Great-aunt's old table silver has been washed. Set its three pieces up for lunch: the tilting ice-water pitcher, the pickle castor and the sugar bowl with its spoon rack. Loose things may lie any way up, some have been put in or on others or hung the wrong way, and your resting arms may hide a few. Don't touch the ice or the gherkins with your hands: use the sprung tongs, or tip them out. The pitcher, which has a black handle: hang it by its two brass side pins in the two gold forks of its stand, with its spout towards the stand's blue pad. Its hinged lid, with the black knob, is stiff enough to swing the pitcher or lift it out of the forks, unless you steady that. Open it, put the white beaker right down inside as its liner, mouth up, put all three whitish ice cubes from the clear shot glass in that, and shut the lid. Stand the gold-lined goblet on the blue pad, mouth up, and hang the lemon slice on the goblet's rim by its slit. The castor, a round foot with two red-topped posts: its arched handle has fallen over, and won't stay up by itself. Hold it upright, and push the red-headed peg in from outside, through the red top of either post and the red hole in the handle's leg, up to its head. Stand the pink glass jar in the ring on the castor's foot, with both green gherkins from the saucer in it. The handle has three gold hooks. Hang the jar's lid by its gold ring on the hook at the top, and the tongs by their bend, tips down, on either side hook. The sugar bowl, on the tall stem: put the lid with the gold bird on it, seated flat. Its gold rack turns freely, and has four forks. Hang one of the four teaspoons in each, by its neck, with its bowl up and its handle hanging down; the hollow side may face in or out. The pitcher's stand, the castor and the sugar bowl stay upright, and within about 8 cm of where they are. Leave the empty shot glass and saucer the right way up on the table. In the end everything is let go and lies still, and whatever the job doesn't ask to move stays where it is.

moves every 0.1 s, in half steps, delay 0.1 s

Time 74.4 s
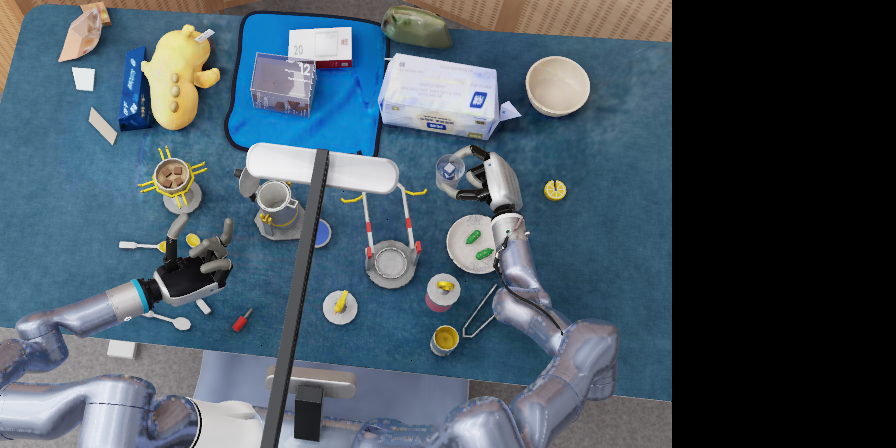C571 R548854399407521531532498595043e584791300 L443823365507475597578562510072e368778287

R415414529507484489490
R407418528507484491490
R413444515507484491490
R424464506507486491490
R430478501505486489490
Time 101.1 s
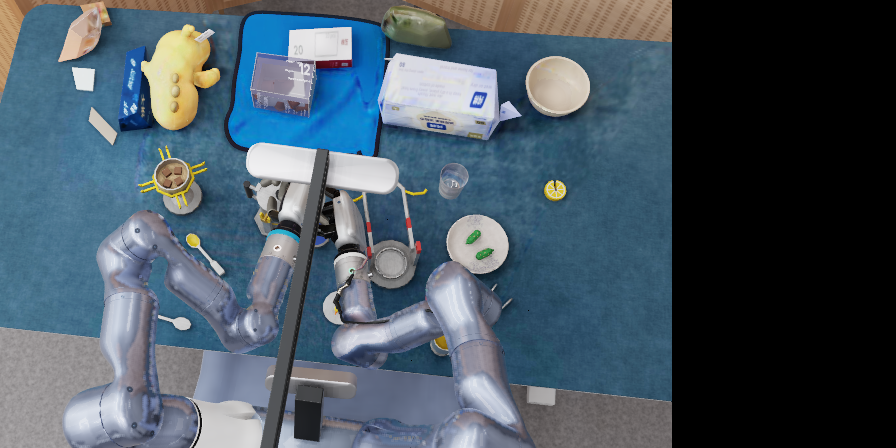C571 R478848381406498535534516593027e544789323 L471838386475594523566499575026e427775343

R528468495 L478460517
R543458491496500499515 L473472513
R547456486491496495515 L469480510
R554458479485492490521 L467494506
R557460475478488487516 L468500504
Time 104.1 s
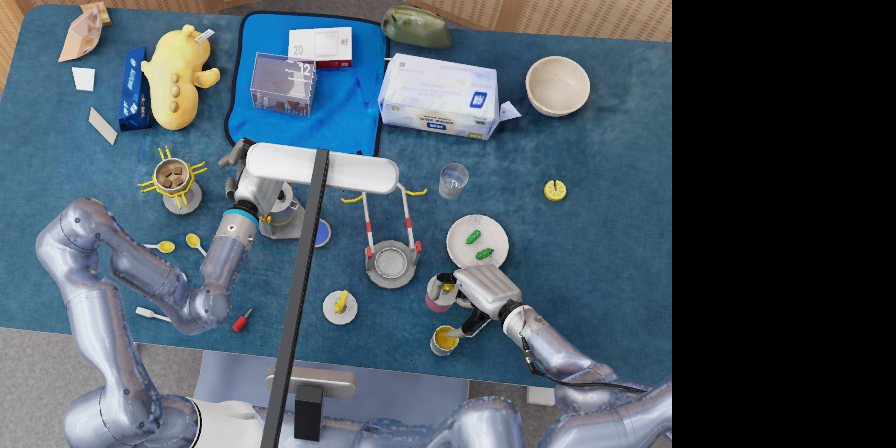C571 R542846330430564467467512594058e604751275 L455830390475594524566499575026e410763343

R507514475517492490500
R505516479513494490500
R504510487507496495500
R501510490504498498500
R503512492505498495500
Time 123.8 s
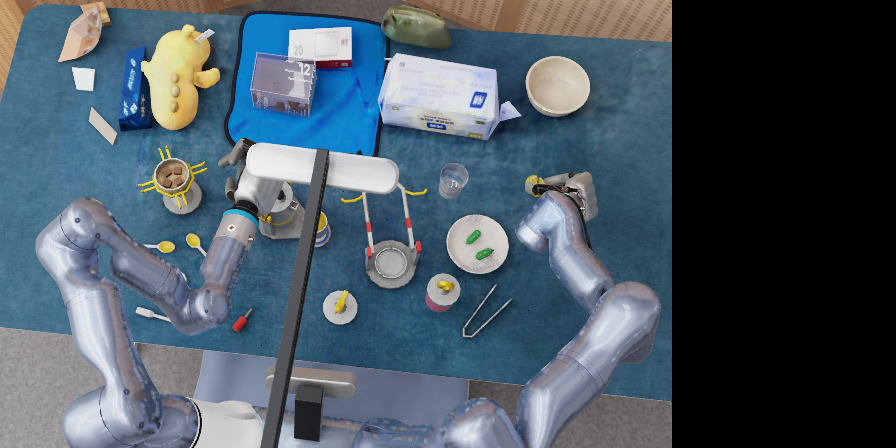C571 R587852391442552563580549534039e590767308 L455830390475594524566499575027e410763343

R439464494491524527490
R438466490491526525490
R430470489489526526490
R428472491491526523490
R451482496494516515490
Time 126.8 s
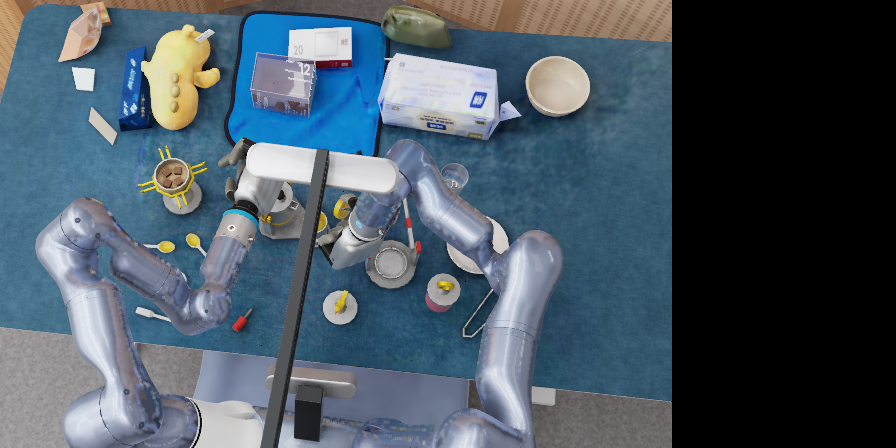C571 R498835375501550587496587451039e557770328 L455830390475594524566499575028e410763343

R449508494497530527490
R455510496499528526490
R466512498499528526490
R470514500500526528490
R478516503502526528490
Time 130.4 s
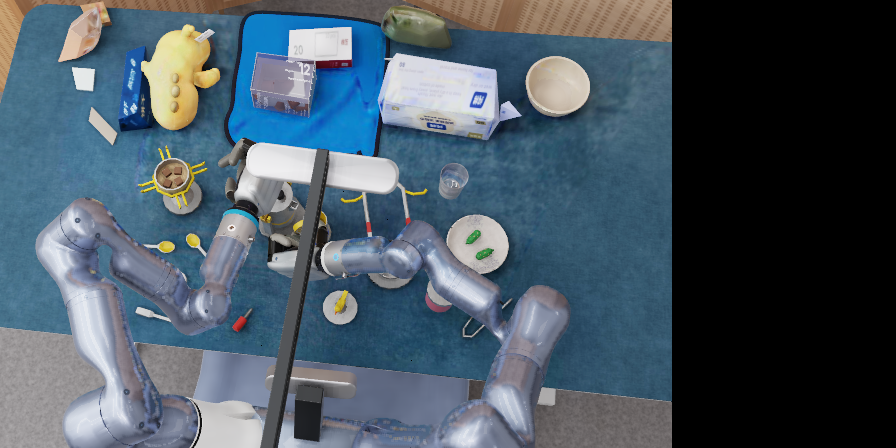C571 R482856374521559578429564470039e565795313 L455830390475594524566499575028e410763343

hold
R500498500500500500515
R500496498500500500515
R502498498500500500510
R502500500500500500505
hold
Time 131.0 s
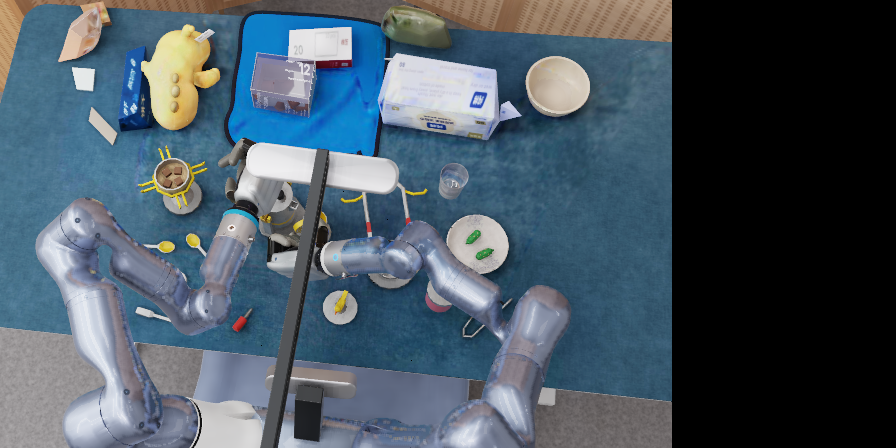C571 R482856374520559578429564470049e565795313 L455830390475594524566499575028e410763343

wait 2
R498490486
R495480472
R494470456500500500500
R499464448500504502500
R526470454497510504496
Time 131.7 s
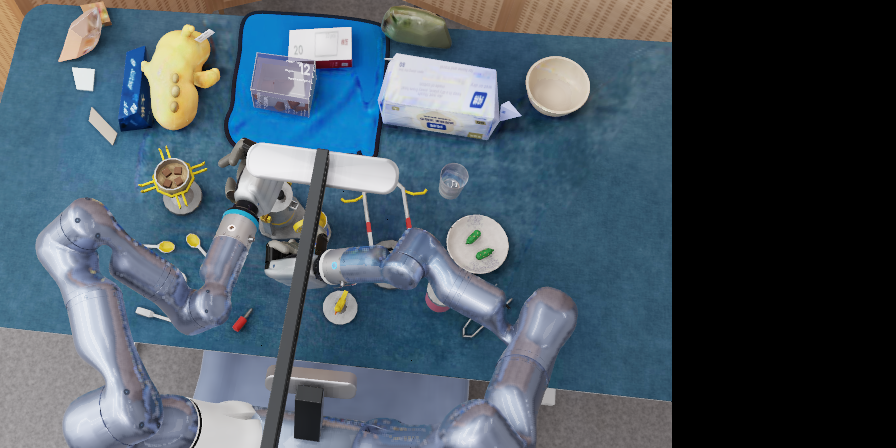C571 R482851368522560577428563471049e568794312 L455830390475594524566499575028e410763343

R552478463493516509500
R557486475491518507500
R556486479491518509500
R564486480489520511500
R560490482491520509500
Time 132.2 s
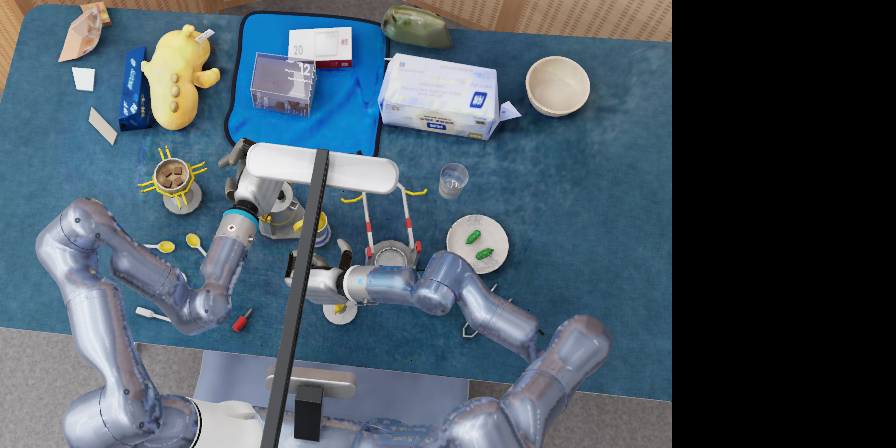C571 R494846359528568568420555478049e579795302 L455830390475594524566499575028e410763343

R556488483491520509500
R562488480489522511500
R551490486491518509500
R548490484493516507500
R554488481491520509500
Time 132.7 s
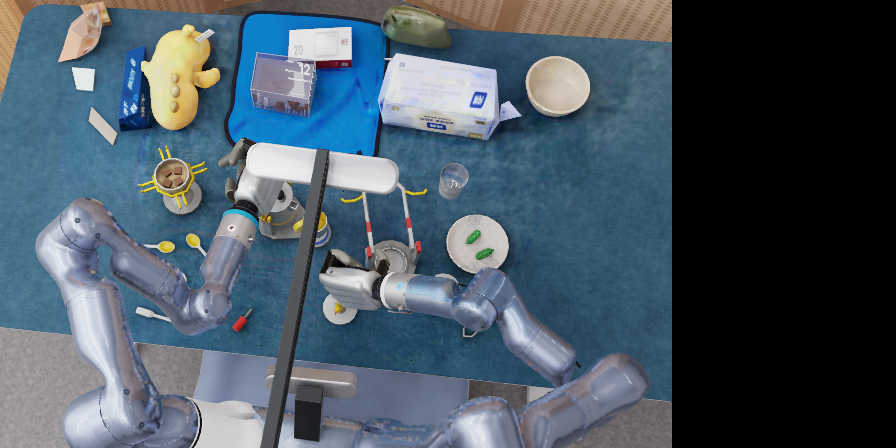C571 R509844355533575557413547488049e588794289 L455830390475594524566499575028e410763343

R560490482489520509500
R555490485491518509500
R551492486493518509500
R545492486493516509500
R539492487493514507500
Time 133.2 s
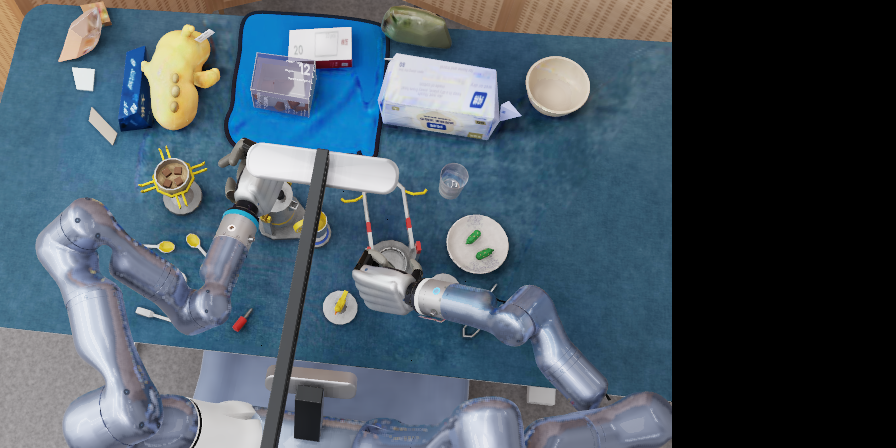C571 R522842351535582545408540500049e594791276 L455830390475594524566499575028e410763343

R537492489495512507500
R533494490495510507500
R531494492495512505500
R527496493494510503500
R521496493497508504500
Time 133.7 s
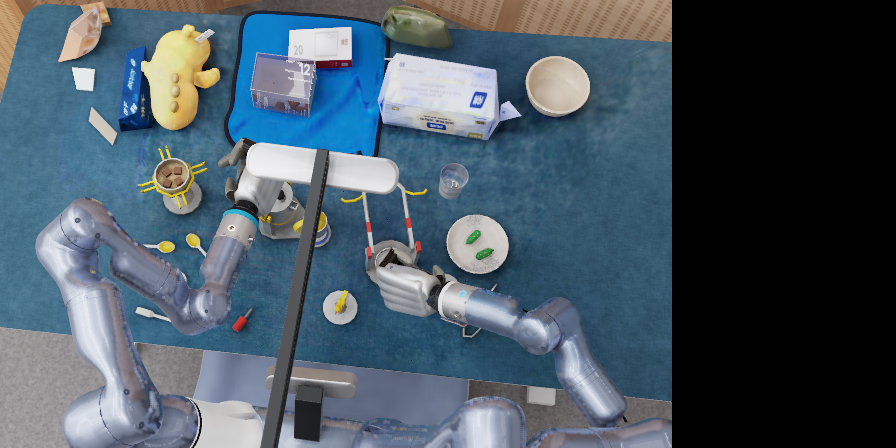C571 R531841348535586537407535507049e596788268 L455830390475594524566499575028e410763343

R513498494
R512500497498504502500
R512500497498504502500
R514500496498504502500
R514502496496504502500
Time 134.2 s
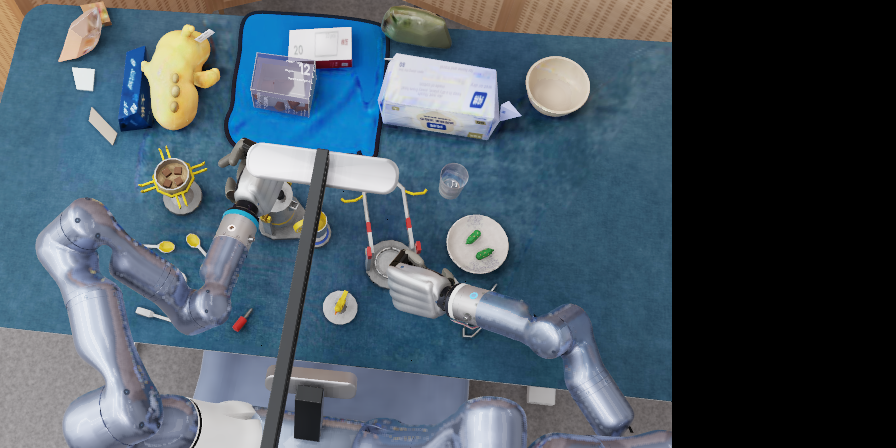C571 R535840347534587534406533510049e597787264 L455830390475594524566499575028e410763343

R514502496
R512502497498504500500
R506502497
hold
hold
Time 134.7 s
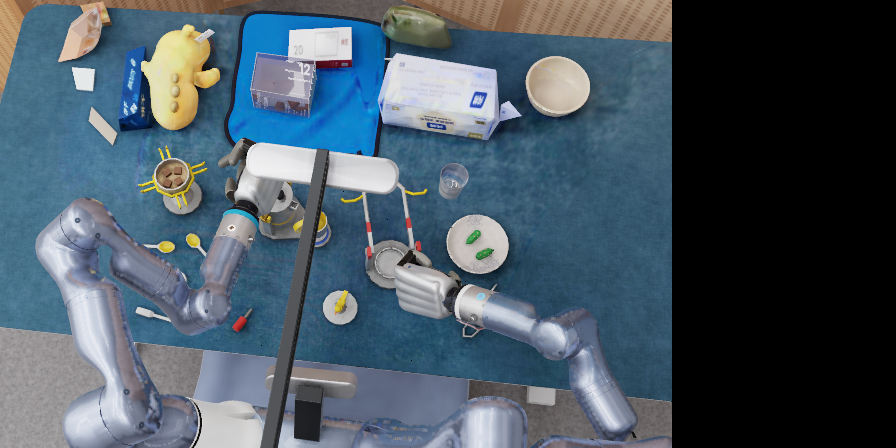C571 R537841346535588532406532512049e597786262 L455830390475594524566499575028e410763343

hold
R512508497
R521516493498500502500
R521524493497502504500
R516524496
R510524497
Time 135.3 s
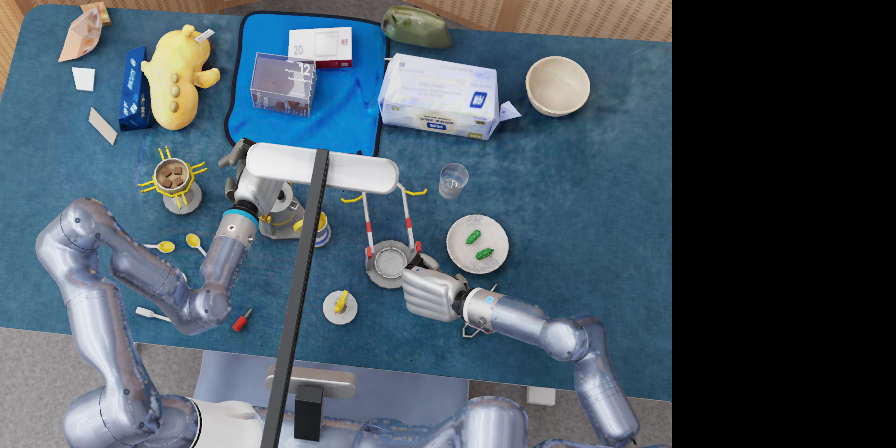C571 R541844346534589532406532512049e596787260 L455830390475594524566499575028e410763343

R505522495
R503520496
R504518498
R502514498
R502514498
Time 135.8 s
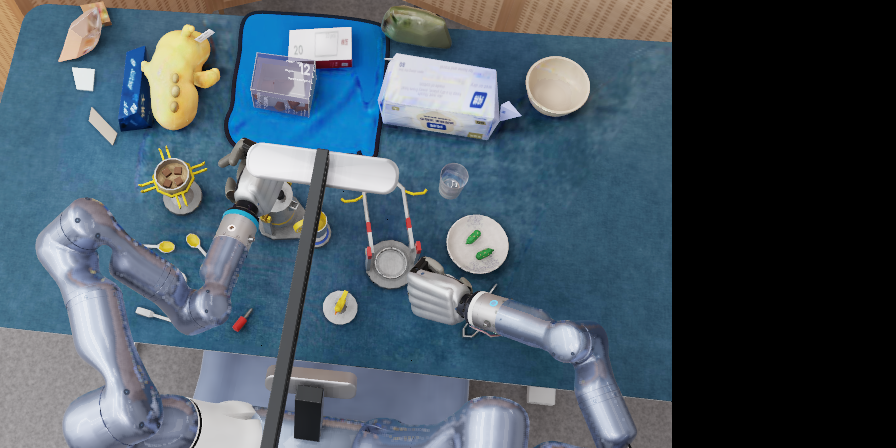C571 R543848345534589531406531513049e595790258 L455830390475594524566499575028e410763343

R501514496
R501514496
R500510498498500500485
R498508500498500500485
R498504500498500500462
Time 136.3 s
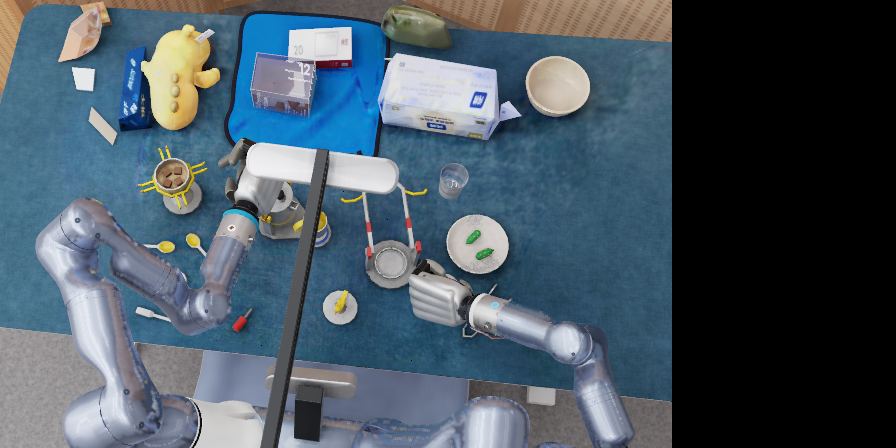C571 R544851345534589531406531513038e594791258 L455830390475594524566499575028e410763343

R498502500498500500469
R498500500500500500476
R498500500500498500476
R498502500500498500476
hold
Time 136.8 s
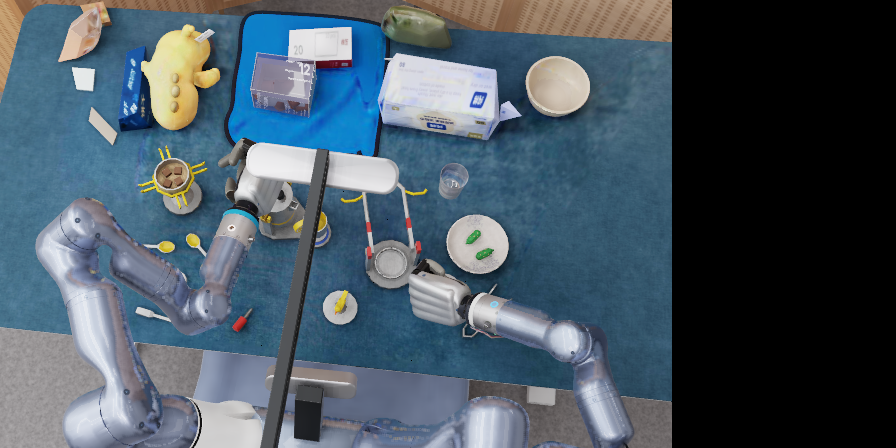C571 R543851345534589530406531512030e594791258 L455830390475594524566499575028e410763343

hold
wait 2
R500486498
R500472498
R500460488500504500490
R499458474500506500490
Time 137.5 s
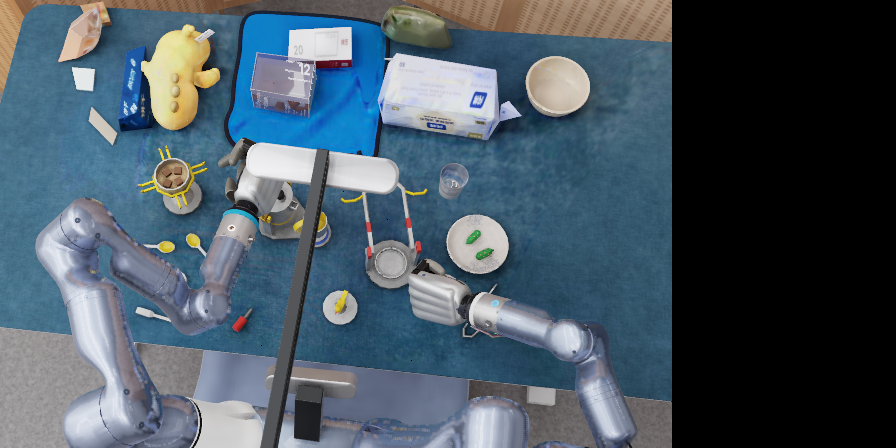C571 R543848344533590529406531512030e595789258 L455830390475594524566499575028e410763343

R496478454496504499490
R495496442492504501490
R491504443488500503490
R487504447486496504490
R487516461494494503490
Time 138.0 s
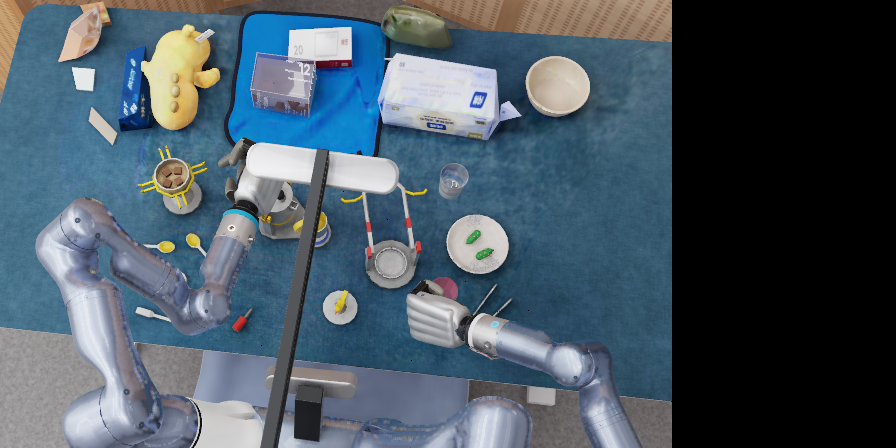C571 R541845332533592522406531512030e595785250 L455830390475594524566499575028e410763343

R490530471502496500490
R494536483506500499490
R497534492510502499490
R498520496
R498516496504502501490
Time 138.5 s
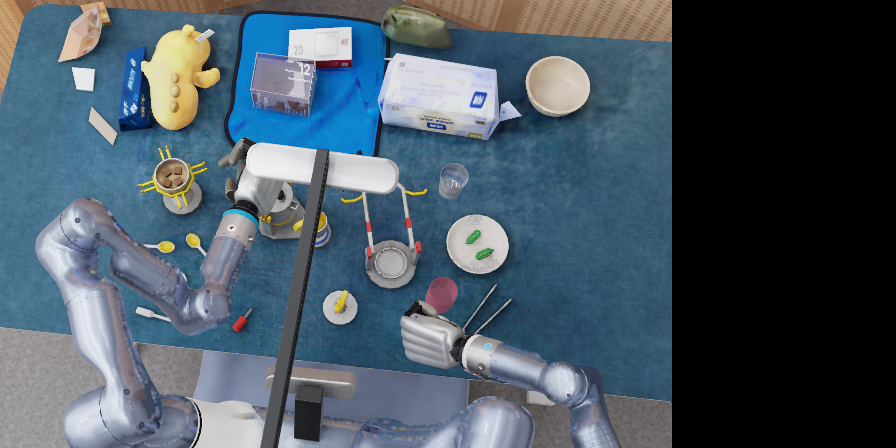C571 R539852327533591526406531510030e591788244 L455830390475594524566499575028e410763343

R498516500
R500516498502502500490
R500512500
R500514500504502499490
R500514500e482512486
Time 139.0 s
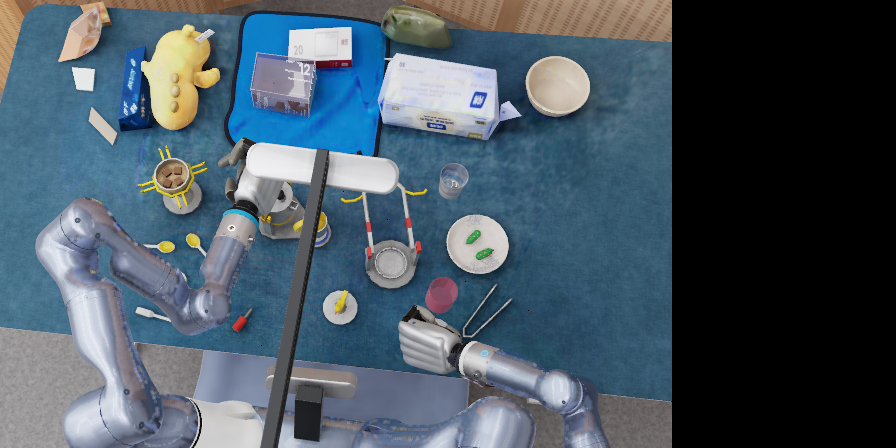C571 R539856326533590529406531511030e588790241 L455830390475594524566499575028e410763343

R502508498
R502506500
R502510502502500500490
R500510502
R500506500
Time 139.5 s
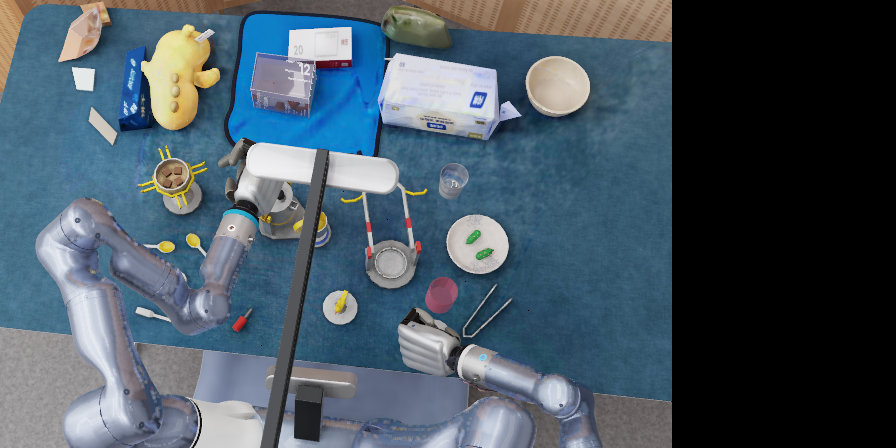C571 R539859326534589530406532512030e586792240 L455830390475594524566499575028e410763343

hold
hold
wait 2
R500508500
R500518500500502500490
R500514500
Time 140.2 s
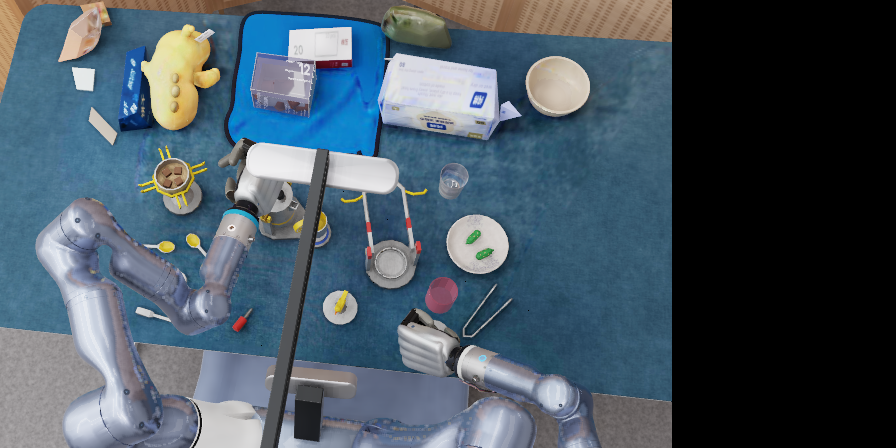C571 R539861326533589530406531512030e585793240 L455830390475594524566499575028e410763343

R502512500
R502514500500502498490
R500514498
R500512500
R502514500
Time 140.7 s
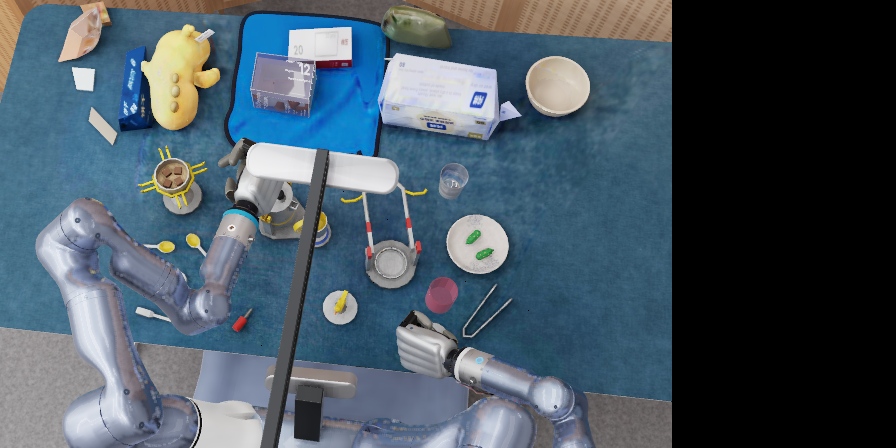C571 R539864326534589529406532513030e583795240 L455830390475594524566499575028e410763343

R502512500
R500504500500502500514
R500502500500502500511
R500502500500502500510
hold
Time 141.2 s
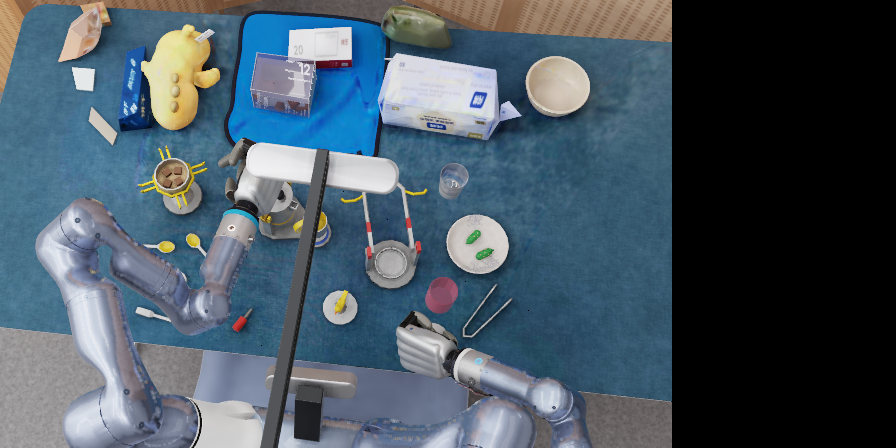C571 R539866326534589529406532514030e583795240 L455830390475594524566499575028e410763343

hold
hold
R502500498498500498518
R501498496498500498518
R500496500502498500511
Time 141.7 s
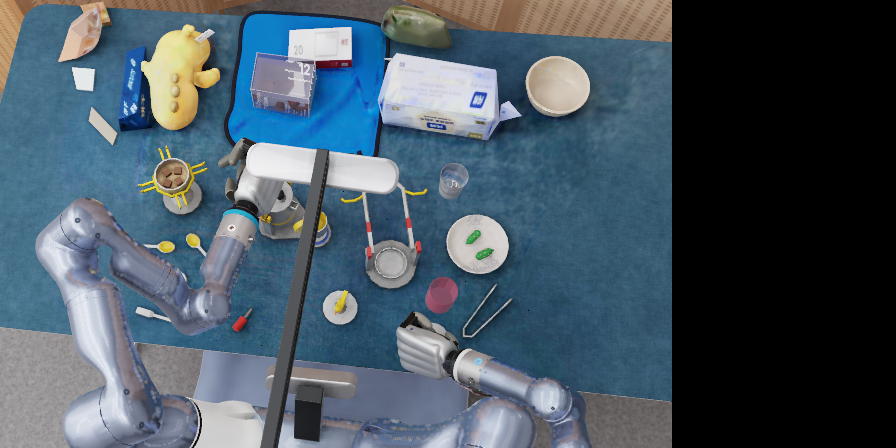C571 R539866326535589528406532514039e583795239 L455830390475594524566499575028e410763343

R498498502500500500505
hold
R498496502
hold
hold
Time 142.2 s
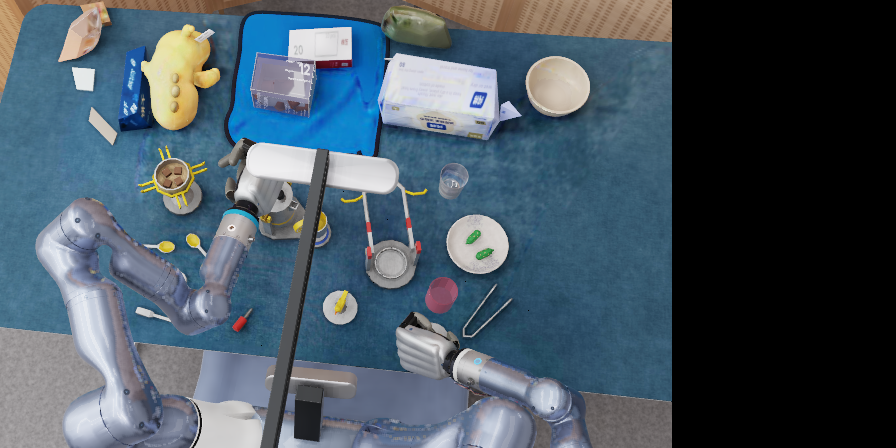C571 R539866326535589529406533513044e583795240 L455830390475594524566499575028e410763343

hold
hold
R492472503502500500514
R484446504502500500514
R487444510501506510518
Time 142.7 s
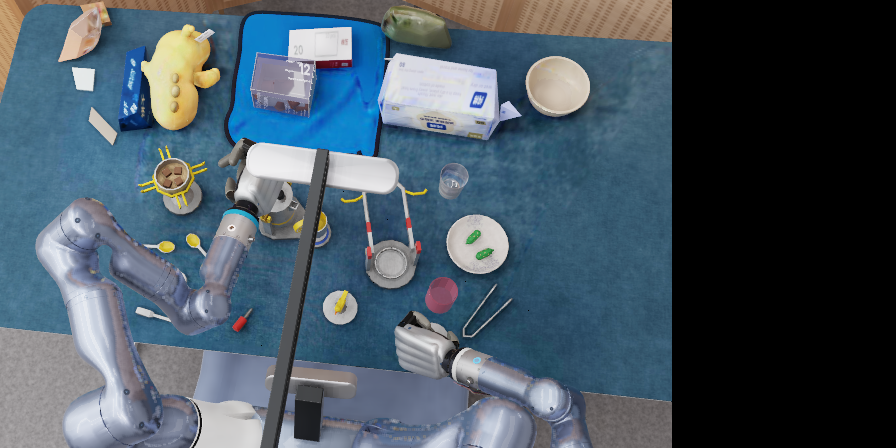C571 R537862325535590528406532514051e583794239 L455830390475594524566499575028e410763343

R494454517499512520514
R506480517495520527511
R514502518494522529506
R517510520488526530505
R515506526485528528500
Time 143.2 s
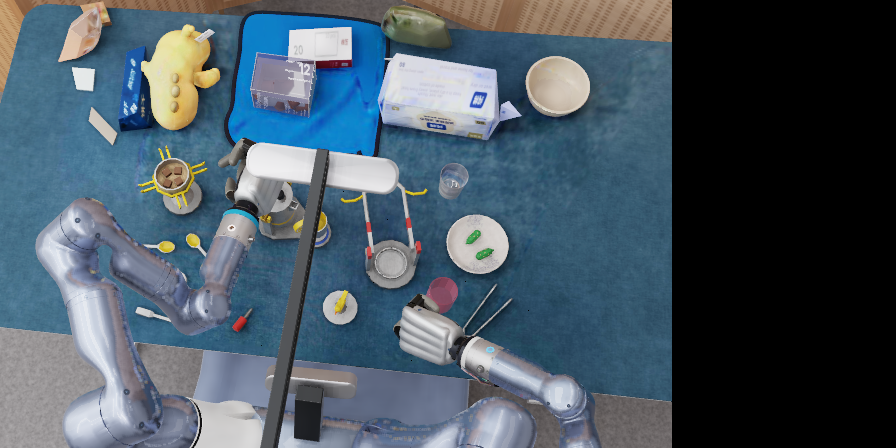C571 R537856330520596521405514526065e583794239 L455830390475594524566499575029e410763343

R512502535485528522500
R511500539482528518500
R511496541482528514500
R513496539479528511500
R509496525489514505500
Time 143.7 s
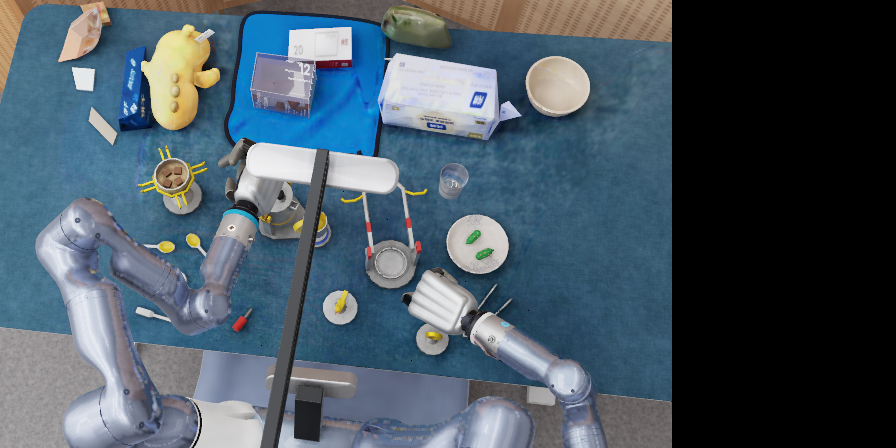C571 R540856338503600500413503550066e585796245 L455830390475594524566499575029e410763343

R504492520493516505500
R504492520487524510500
R504492518493516505500
R503488508495520505500
R501482504493530509500
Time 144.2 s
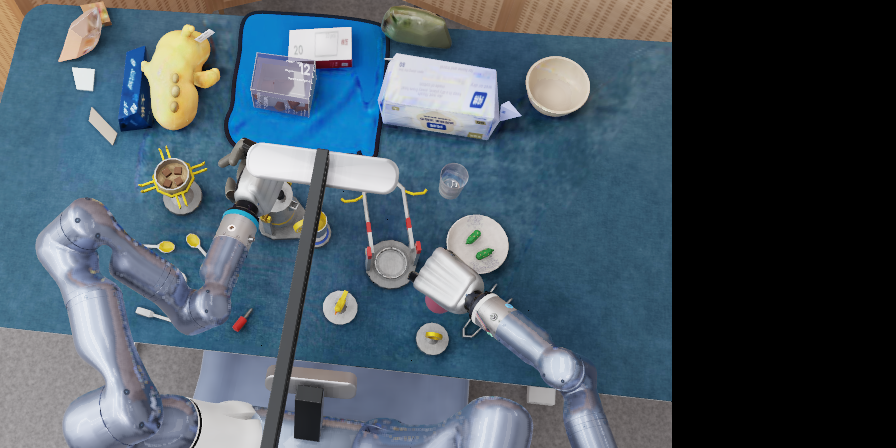C571 R541854343495599490423502564066e589794249 L455830390475594524566499575029e410763343

R502488504497530506500e485506476
R504500501501526504500e463526466
R504508501500516502500
R502510502500506502500
R502512500
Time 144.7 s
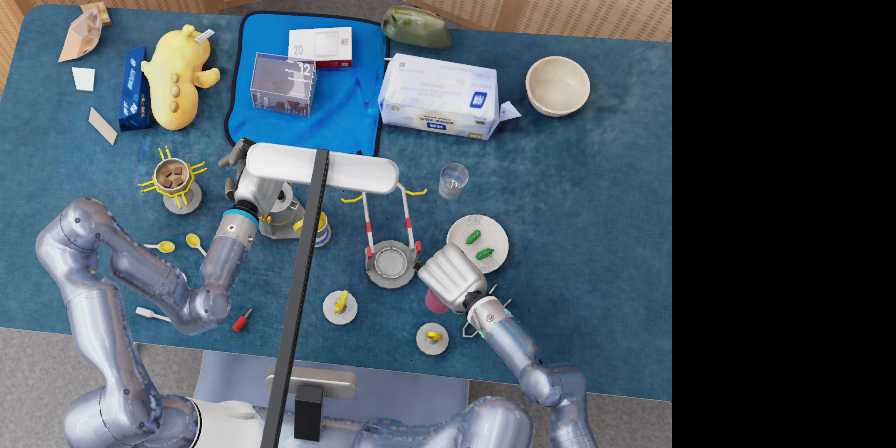C571 R542853343487599489438500578066e585796245 L455830390475594524566499575029e410763343

R502508500
hold
Re494506497
Re493506495
hold
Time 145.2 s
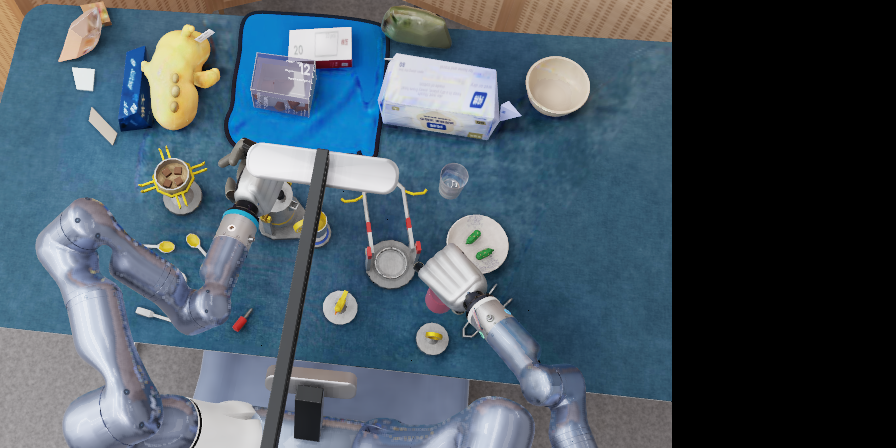C571 R542854343486598489438500579066e585796245 L455830390475594524566499575029e410763343

hold
hold
R502510500
R502518502
R502522500
R500518502
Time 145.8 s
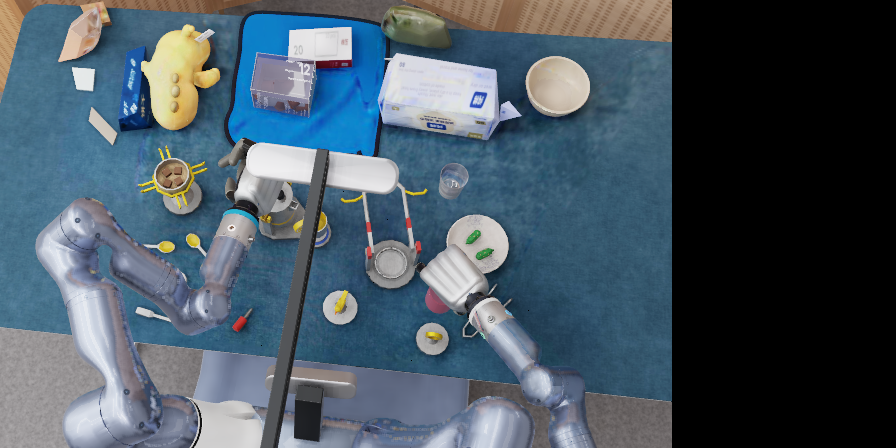C571 R543856343487599489438501579066e585797245 L455830390475594524566499575029e410763343

R498516502
R498514502
R498510502
R498510502
R498512502
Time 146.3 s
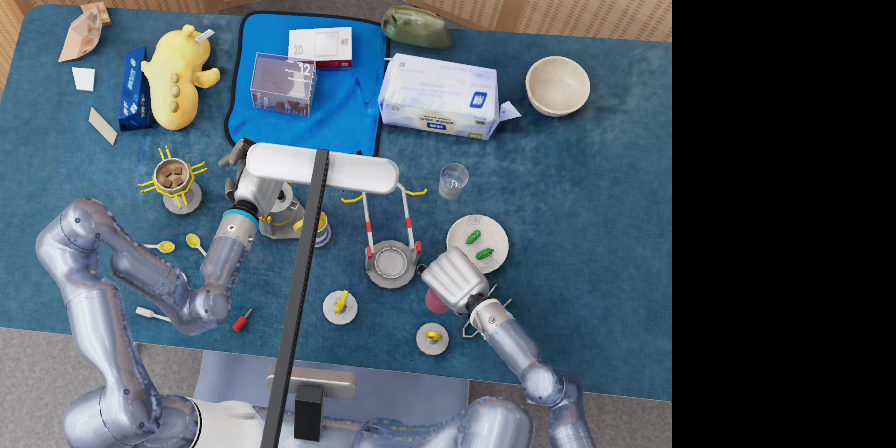C571 R544860344487598489439501579066e585797245 L455830390475594524566499575029e410763343

R496512502
R494506503500500500483
R494502501500500500483
R496500501500498500460
R496500501500498500460
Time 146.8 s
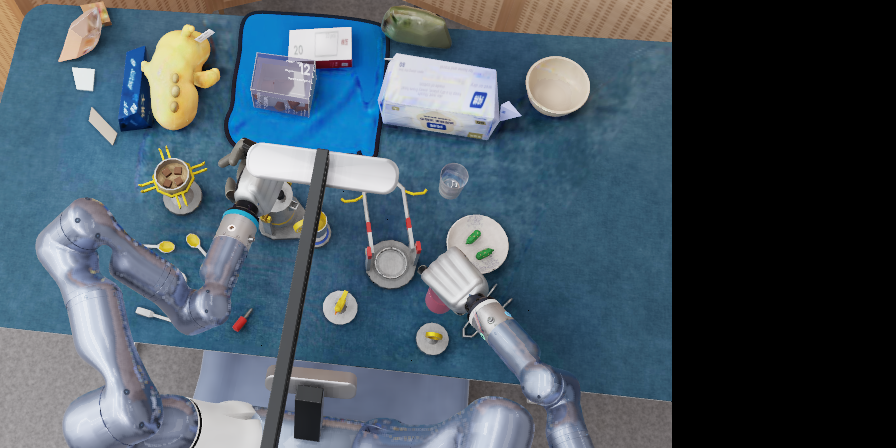C571 R544862344487598489439501579053e584798246 L455830390475594524566499575029e410763343

R496500501500498500460
R498500500500500500460
R498500500500500500460
hold
hold
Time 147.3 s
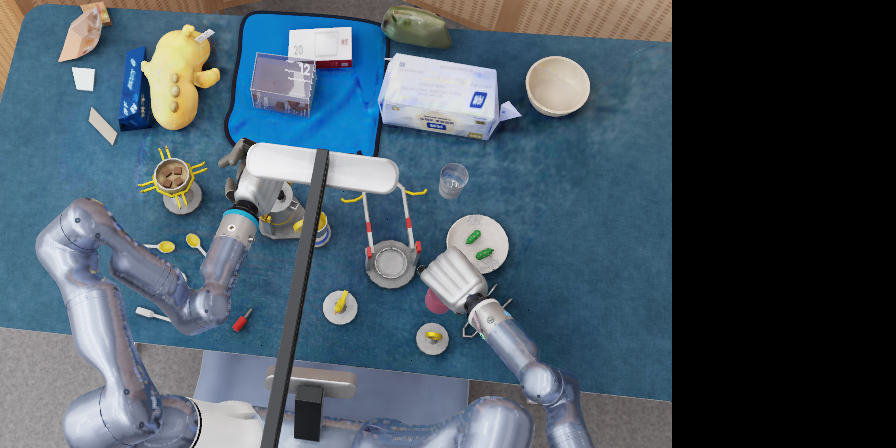C571 R544862344487598489439501579051e584798246 L455830390475594524566499575029e410763343

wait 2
R498478500500498502490
R498458500
R495438507499484506490
R489430507497472510490
R480420515490472515490
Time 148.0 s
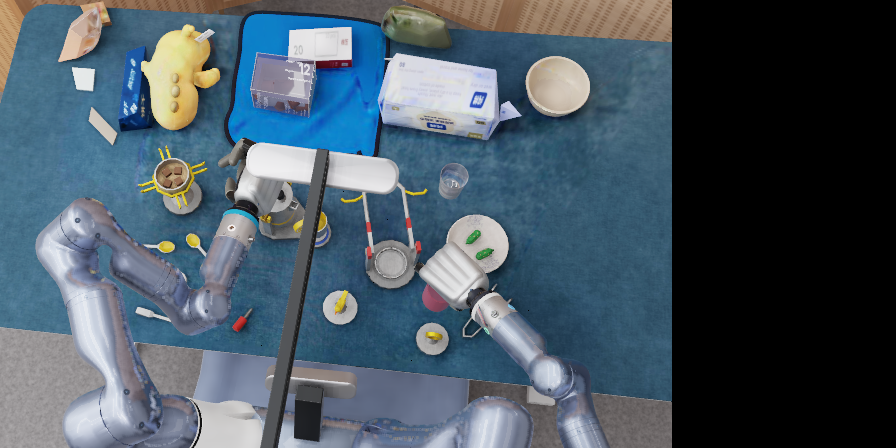C571 R541853344484598486432499574051e590792250 L455830390475594524566499575029e410763343

R474420521485474512490
R467418538480490501490
R460418549475504493490
R461424557480510482490
R465434557481514476490
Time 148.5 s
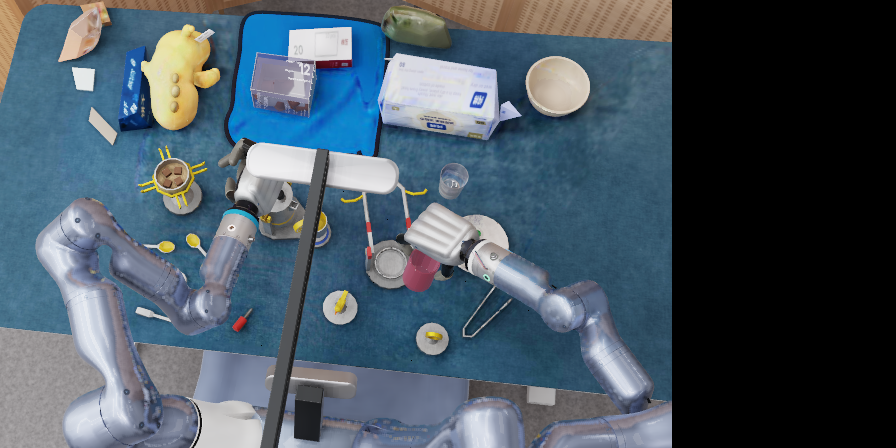C571 R532833352477591465427508568051e601774276 L455830390475594524566499575029e410763343

R469446556483518474490e468430629
R467450559489522475490e450454617
R473482544501526480490
R475510529512528484490
R487536506519520488490
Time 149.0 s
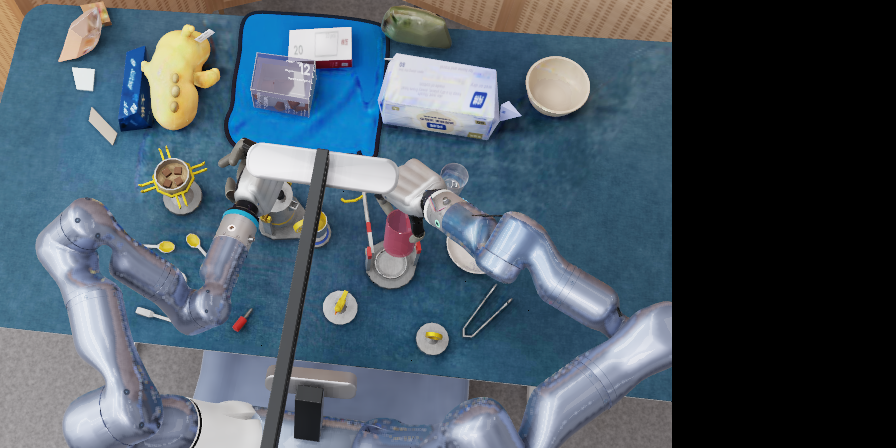C571 R523824364483590460447526581051e594761303 L455830390475594524566499575029e410763343

R493544495525514493490
R498546488522512495490
R498542486520510497490
R499534490518508500490
R499534490514508500490
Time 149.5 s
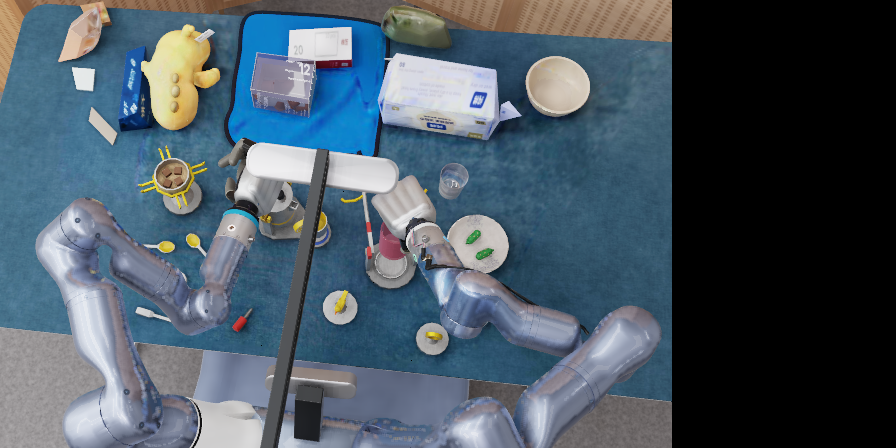C571 R522835363484597481460511591051e589781301 L455830390475594524566499575029e410763343

R499530492514508498490
R499526492510506499490e483558460
R499516494506504501490
R500512498506504501490
R502514498506504499490
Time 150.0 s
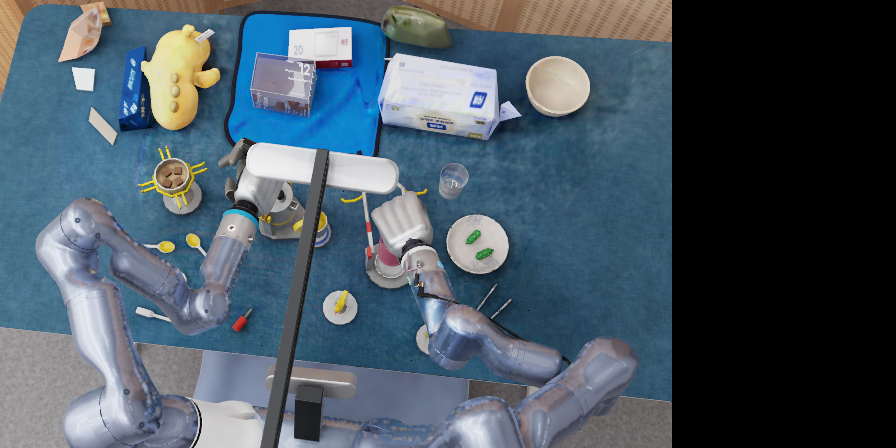C571 R521840361484598490463504593051e586794294 L455830390475594524566499575029e410763343

R500514498
R500514500502502502490
R502514500
R502512500
R502504500
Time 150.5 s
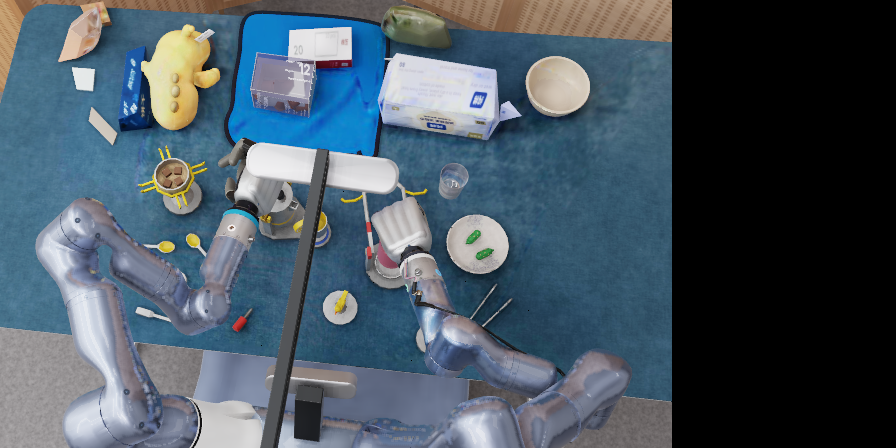C571 R521843361484598493465501594051e585797290 L455830390475594524566499575029e410763343

hold
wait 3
R500516502
R502532502
R502540500500500498490
R502536500
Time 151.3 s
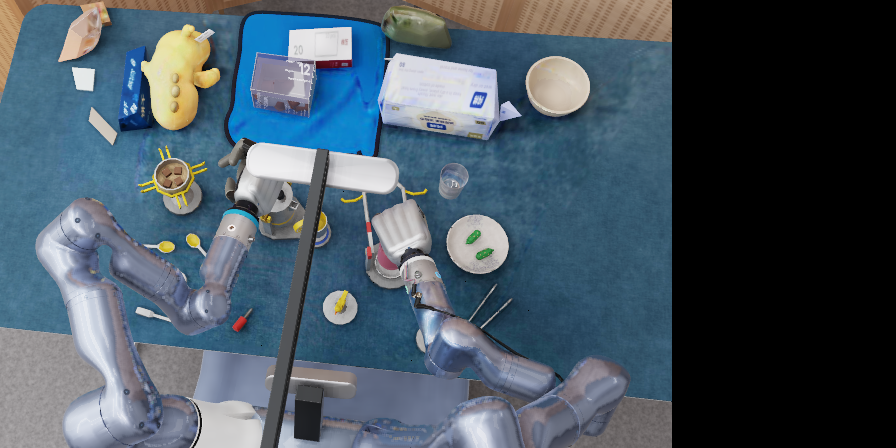C571 R522848361484598493465501594051e584799287 L455830390475594524566499575029e410763343

R500532500
R502530500
R500526500e491516479
R500524500e492514481
R500514500
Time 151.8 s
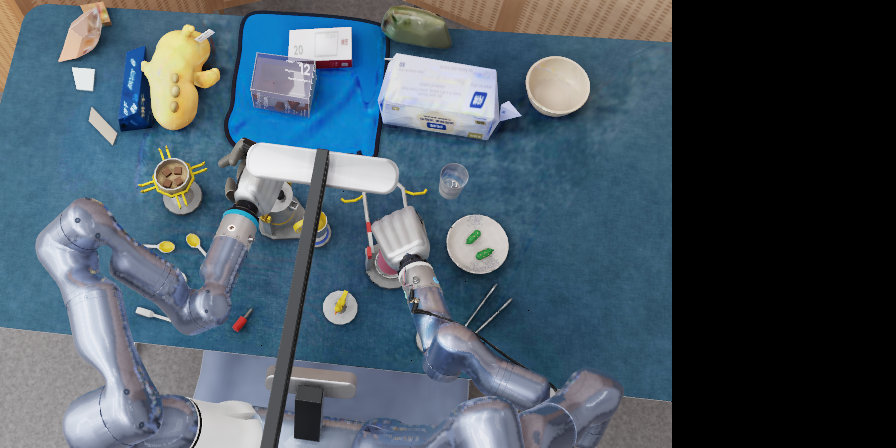C571 R522855361484599493465501594051e583802284 L455830390475594524566499575029e410763343

R502512500
R500514500
R500512500
R500510500
R500512500
